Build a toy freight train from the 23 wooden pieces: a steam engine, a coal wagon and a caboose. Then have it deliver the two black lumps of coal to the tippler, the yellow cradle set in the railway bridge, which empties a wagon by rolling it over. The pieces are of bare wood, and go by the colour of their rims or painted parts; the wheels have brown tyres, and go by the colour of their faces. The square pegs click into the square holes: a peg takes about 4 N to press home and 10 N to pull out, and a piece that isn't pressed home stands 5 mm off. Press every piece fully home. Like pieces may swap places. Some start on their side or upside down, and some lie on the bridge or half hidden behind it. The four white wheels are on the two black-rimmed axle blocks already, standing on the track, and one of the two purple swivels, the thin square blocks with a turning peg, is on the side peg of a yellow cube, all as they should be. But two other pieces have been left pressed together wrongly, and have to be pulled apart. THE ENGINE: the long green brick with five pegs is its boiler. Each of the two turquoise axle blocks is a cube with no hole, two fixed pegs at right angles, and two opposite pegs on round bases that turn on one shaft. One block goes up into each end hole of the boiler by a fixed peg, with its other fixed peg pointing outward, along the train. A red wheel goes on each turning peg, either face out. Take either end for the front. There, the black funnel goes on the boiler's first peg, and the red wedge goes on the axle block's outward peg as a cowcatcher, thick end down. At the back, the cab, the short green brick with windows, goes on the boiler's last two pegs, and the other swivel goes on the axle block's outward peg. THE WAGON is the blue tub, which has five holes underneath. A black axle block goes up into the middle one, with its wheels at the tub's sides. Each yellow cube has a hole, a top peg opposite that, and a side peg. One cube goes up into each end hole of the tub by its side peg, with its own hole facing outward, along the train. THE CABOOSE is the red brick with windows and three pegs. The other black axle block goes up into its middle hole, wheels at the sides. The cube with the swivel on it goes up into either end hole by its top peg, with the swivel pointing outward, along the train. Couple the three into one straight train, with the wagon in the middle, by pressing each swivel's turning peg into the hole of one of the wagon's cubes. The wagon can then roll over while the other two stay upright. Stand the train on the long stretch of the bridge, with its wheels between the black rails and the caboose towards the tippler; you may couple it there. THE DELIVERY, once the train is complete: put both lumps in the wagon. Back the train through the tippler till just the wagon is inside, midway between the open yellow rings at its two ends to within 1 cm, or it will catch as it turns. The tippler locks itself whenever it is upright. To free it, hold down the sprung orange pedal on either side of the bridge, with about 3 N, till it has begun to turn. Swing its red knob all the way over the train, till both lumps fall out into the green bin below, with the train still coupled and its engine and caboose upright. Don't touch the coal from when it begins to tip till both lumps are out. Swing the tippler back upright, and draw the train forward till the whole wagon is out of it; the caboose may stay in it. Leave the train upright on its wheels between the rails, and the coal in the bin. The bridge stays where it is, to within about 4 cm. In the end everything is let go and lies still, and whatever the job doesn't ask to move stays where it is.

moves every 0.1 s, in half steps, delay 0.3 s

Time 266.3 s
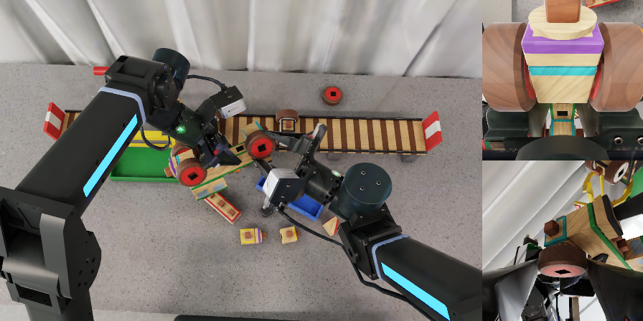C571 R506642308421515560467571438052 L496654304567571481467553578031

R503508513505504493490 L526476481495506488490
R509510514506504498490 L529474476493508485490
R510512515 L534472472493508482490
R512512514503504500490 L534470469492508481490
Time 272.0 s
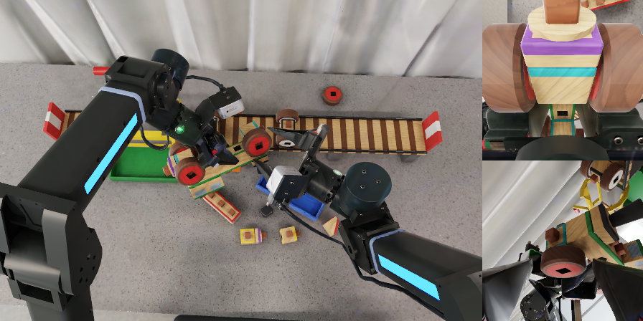C571 R507645310421515560465568436066 L495656305566573481466552578031

R517494486
R536494475500500500500
R548504468494504499500
R550516466487508497500
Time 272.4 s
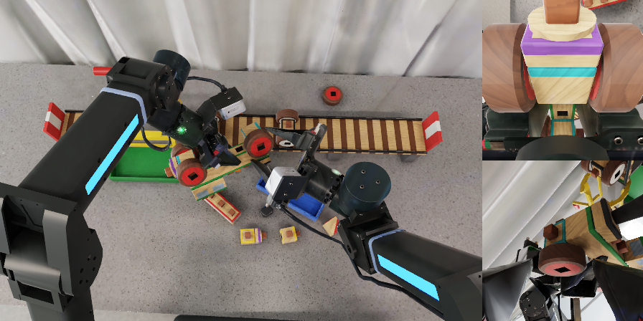C571 R507644309420514558466569436066 L496656305567572481466553578031

R548536468478512495500
R547550472471518496500
R546564474465522495480
R549568478462526495480
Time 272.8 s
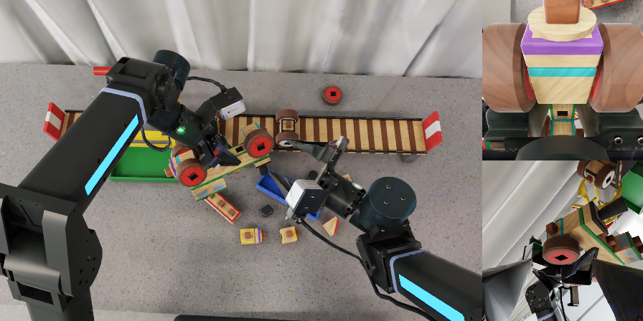C571 R514644304422515560464567435066 L496656305567571480466553578031

R549570478461526494488
R548570476459526495500
R531544484473518496500
R533544483473518496500
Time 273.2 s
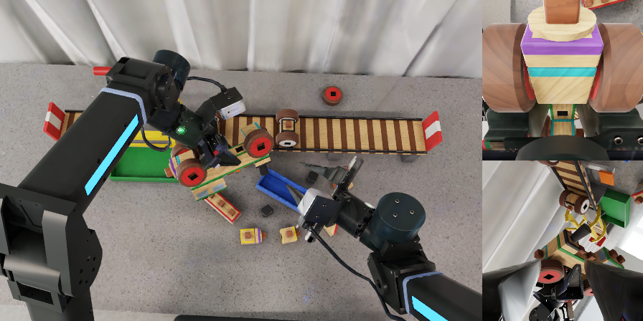C571 R523654298430530565457555428048 L496656305567571481466553578031

R540552480471520496500
R531544484476516496500
R532544482476516496500
R539552478471520496500
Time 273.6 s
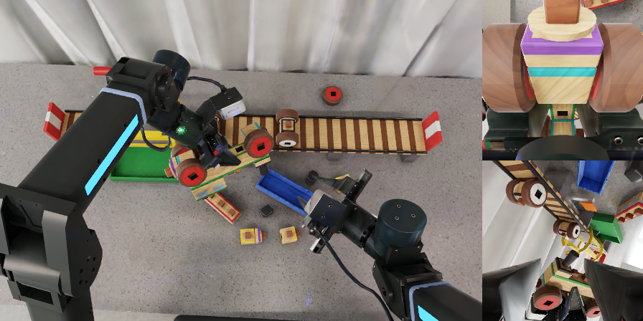C571 R530664295440546566448540425047 L496656305567571481466553578031

R532544482475516495500
R532546482473518496500
R539554478469520494500
R532544482476516496500
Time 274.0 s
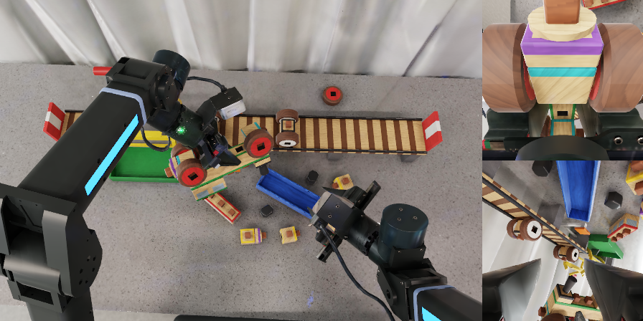C571 R536671292447556564441531425047 L496656305567571481466553578031

R530544480475516495500
R538552477471520496500
R544562471464524494500
R539556472468522496500
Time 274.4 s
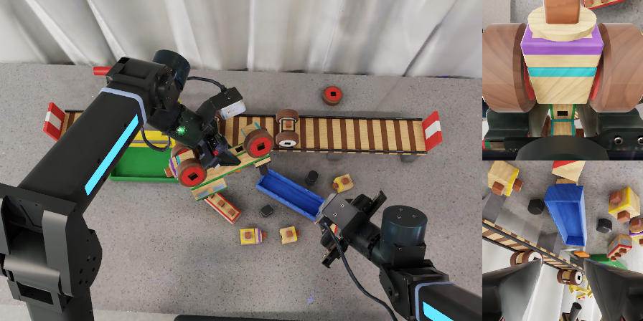C571 R542680288455567559434520427047 L496656305567571481466553578031

R529538481476516496500
R524532485482512497500
R520530486485510497500
R517530486485508497500
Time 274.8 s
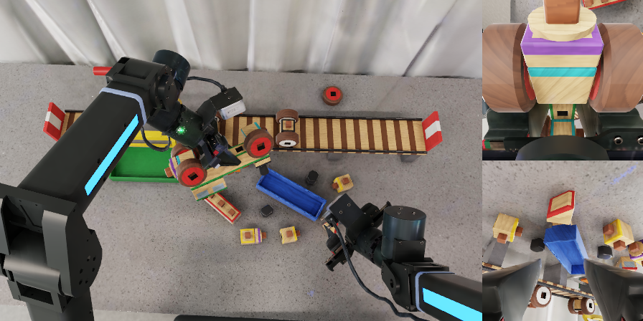C571 R549690284465579549425508434047 L496656305567571481466553578031

R512522490487506497500
R509518495492504496500
R506520495493504498500
R505520496494504499500
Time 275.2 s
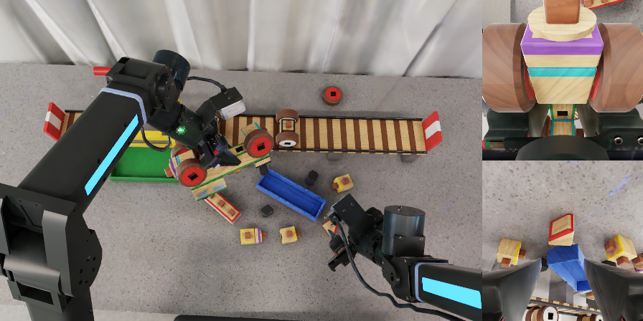C571 R552695282468584544422503438047 L496656305567571481466553578031

R503516500
R501516502499502498500
R503514500
R503508500
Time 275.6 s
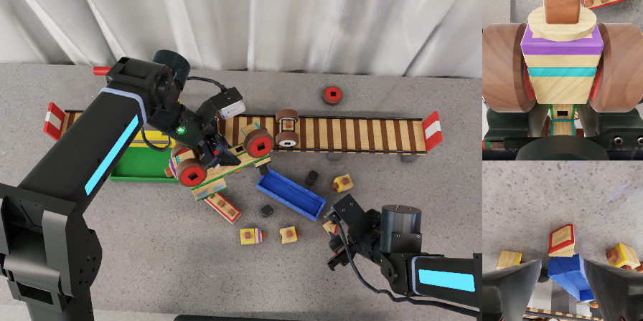C571 R553698282470586541420500440047 L496656305567571481466553578031

hold
hold
R502502496
R502502496
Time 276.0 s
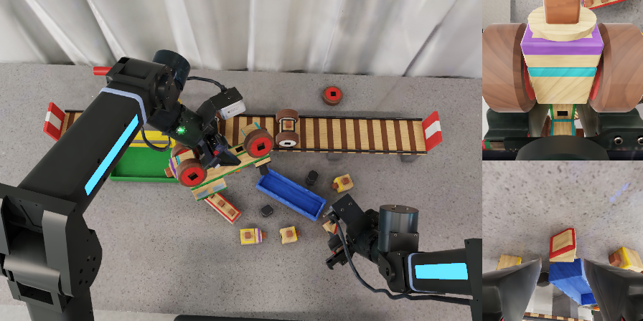C571 R553700282470586541419501441047 L496656305567571481466553578031

hold
hold
hold
R497514505497500500500
